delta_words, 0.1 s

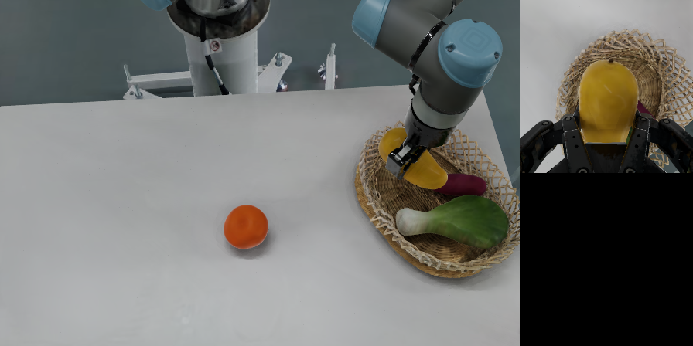R 258 856 470, 0 100 1, 75 0 67, 59. Camera 973, 0 89 46, 100 0 0

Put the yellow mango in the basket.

R right 4 up 1 away 4 ccw 2 close 40
